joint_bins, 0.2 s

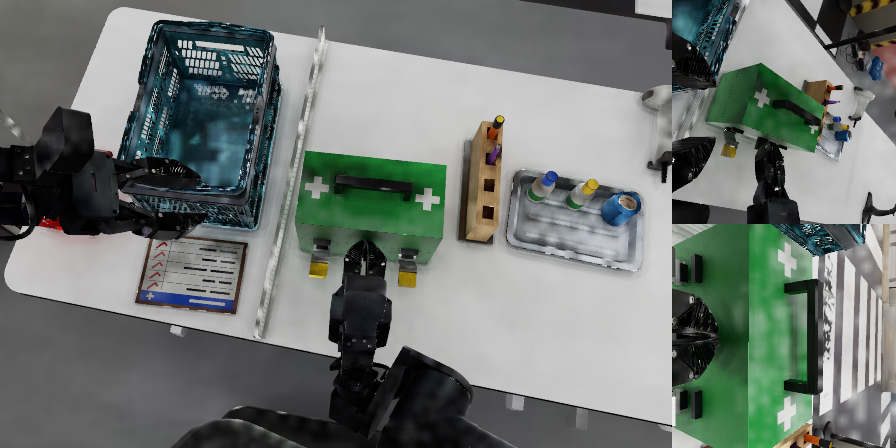R joints -14 -25 71 -102 -42 2 -66, 391 -6 106, 88 3 -48, 3 -100 0, 0. L joints -15 91 -37 -122 55 11 -29, 380 223 260, 30 -70 -65, -92 -39 0, 45. Camera 149 3 913, 33 5 -94, 15 -99 0

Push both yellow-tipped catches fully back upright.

138 121 135 118 138 123 121 0 136 126 119 118 128 121 157 0
